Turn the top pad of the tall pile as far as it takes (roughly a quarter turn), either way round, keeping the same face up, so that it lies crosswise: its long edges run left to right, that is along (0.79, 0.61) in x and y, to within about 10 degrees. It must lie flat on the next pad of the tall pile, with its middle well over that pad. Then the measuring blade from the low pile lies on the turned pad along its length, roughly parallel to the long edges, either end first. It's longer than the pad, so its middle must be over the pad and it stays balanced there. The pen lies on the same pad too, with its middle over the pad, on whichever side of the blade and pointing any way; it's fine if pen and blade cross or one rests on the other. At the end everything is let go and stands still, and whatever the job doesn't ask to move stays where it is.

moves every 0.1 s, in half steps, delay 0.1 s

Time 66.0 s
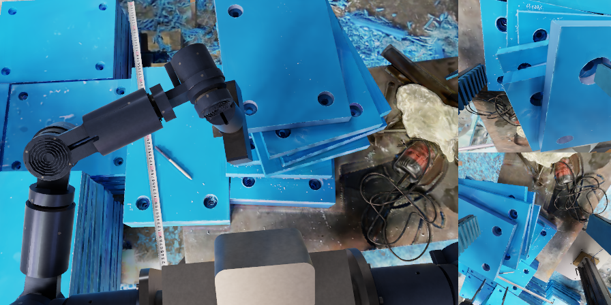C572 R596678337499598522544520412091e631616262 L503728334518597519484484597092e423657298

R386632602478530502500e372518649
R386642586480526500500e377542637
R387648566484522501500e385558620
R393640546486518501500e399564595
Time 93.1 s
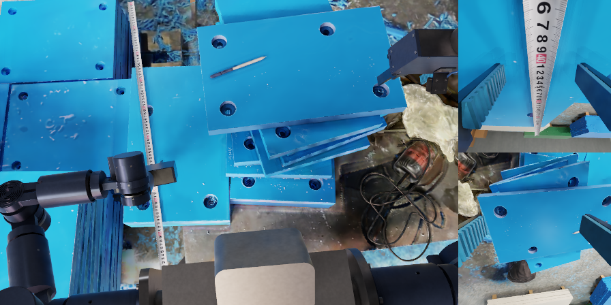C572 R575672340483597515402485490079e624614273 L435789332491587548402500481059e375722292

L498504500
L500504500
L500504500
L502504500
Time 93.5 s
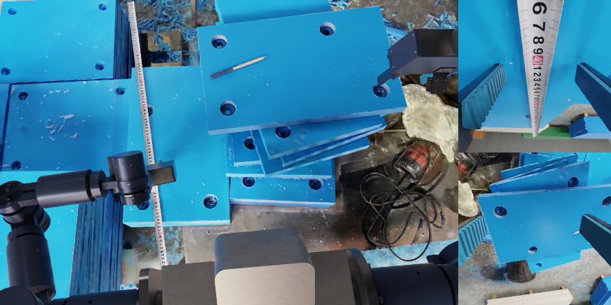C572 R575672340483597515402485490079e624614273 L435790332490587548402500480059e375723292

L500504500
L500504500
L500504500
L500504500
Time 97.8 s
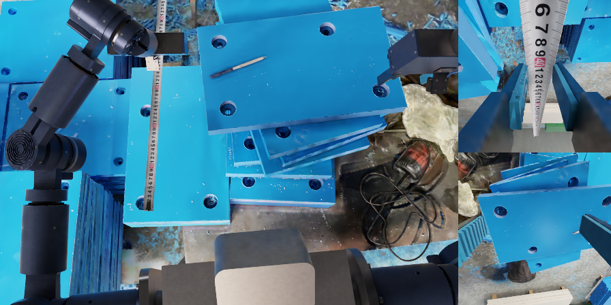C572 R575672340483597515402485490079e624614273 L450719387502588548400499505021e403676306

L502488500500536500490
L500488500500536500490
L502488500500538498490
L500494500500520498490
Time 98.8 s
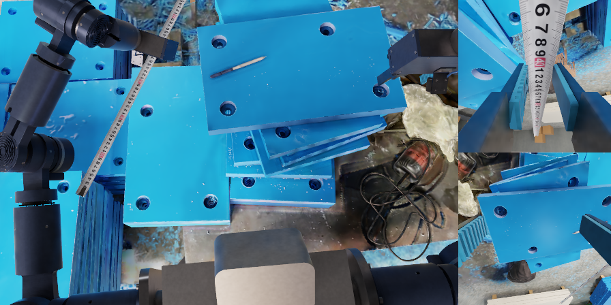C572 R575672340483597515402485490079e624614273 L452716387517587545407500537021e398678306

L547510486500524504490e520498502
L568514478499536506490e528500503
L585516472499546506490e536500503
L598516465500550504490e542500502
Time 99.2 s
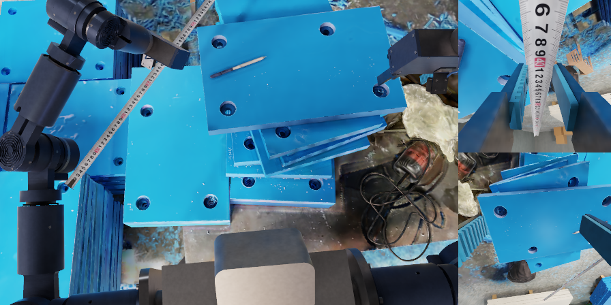C572 R575672340483597515402485490079e624614273 L467719382526588539422496562021e403678306

L602516459502554504490e544502502
L607516456504556502490e546502500
L605514453504556500490e546502498
L599510455506554501490e548502498
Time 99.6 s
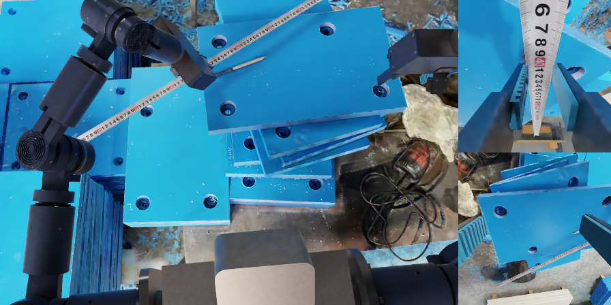C572 R575672340483597515402485490079e624614273 L486722374538588529450493586021e411679306

L592508456508548499490e545502496
L580506459508542499490e539502496
L565504466506534499490e535500495
L549502474504526498490e526500496
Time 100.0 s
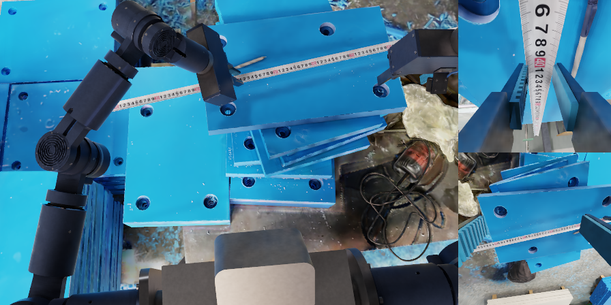C572 R575672340483597515402485490079e624614273 L504723365547586520482487598021e419679306

L530500485502514498490e514500497
L512500495e504500498
hold
hold
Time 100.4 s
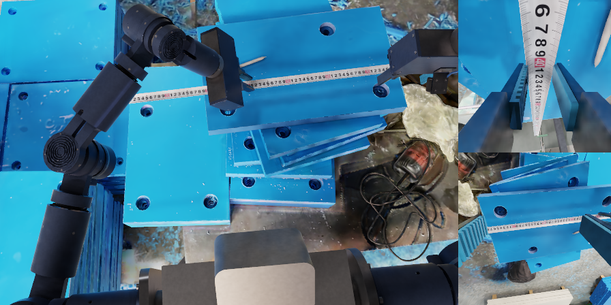C572 R575672340483597515402485490079e624614273 L507723364548586518486487598021e421679306

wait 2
L500512500
L498524498502502500490
L498528498
L498526502
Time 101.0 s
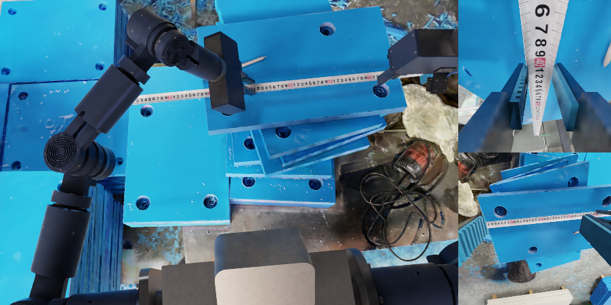C572 R575672340483597515402485490079e624614273 L508728363548586518488486598021e420682306

L500524502
L500522500
L498516500
L498510502
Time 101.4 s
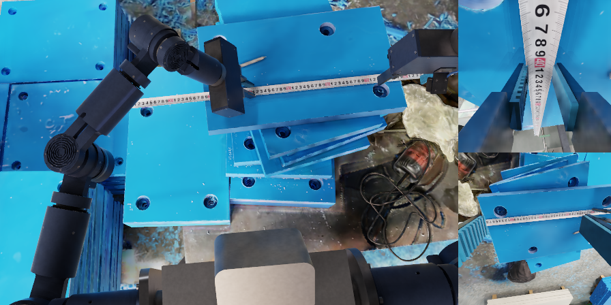C572 R575672340483597515402485490079e624614273 L508731363548586518488486598021e419684306

L500504502500500500515
L500502500500500500515
L500502500500500500506
hold
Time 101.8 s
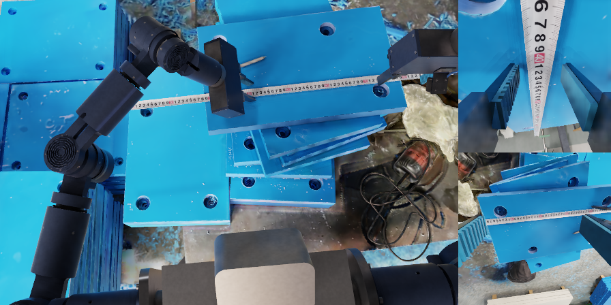C572 R575672340483597515402485490079e624614273 L508732363548585518488486598035e419684306

hold
hold
L500484500500500500508
L500470500500500500508
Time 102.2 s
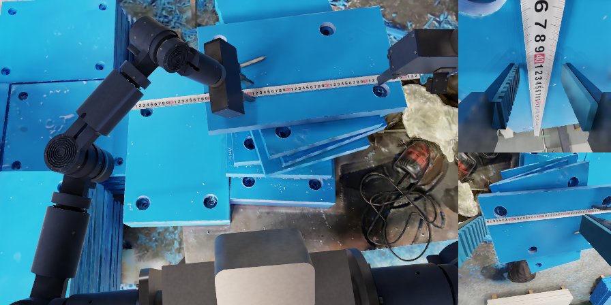C572 R575672340483597515402485490079e624614273 L507730364548586519487486598042e418682306

L487442487500500500509
L474418474500500500507
L456424458500500500515
L438436450500500500513
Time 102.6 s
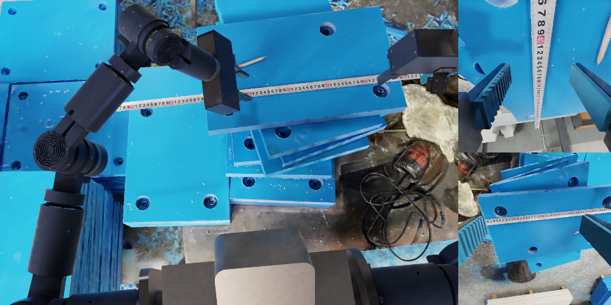C572 R575672340483597515402485490079e624614273 L502717357548586518487486598060e413677306

L433440446500500500516
L433438444500500500513
L435440444500500500516
L435438442502500500513
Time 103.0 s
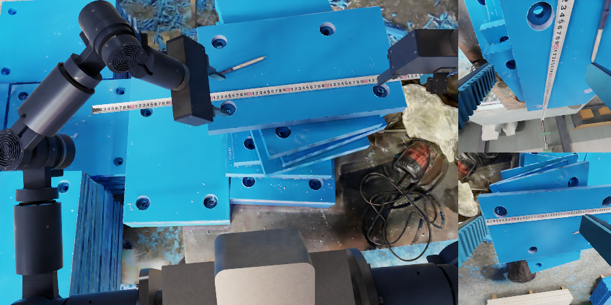C572 R575672340483597515402485490079e624614273 L488704345548586518488486598086e398672305

L463464468
L489490493
hold
hold
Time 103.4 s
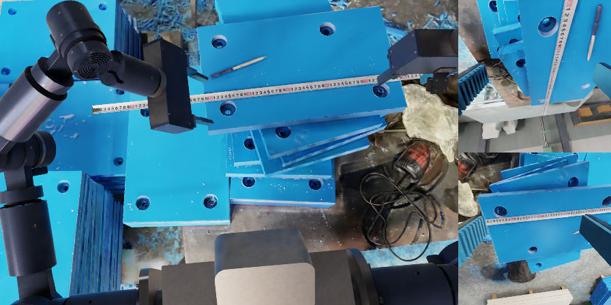C572 R575672340483597515402485490079e624614273 L483699341548585519487485598089e392669303

hold
hold
hold
hold
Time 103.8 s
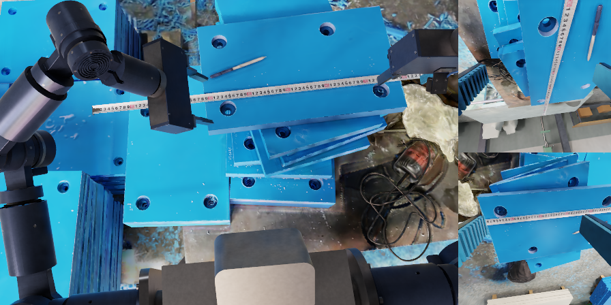C572 R575672340483597515402485490079e624614273 L483699341548585519487485598089e392669303

hold
hold
hold
hold
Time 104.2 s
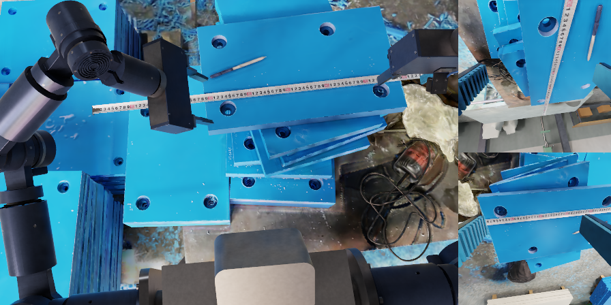C572 R575672340483597515402485490079e624614273 L483699341548585519487485598089e392669303

hold
hold
hold
hold
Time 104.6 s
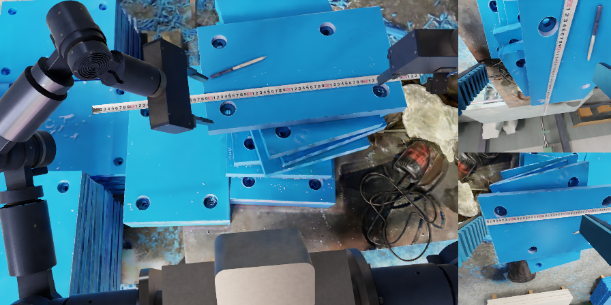C572 R575672340483597515402485490079e624614273 L483699341548585519487485598089e392669303

done
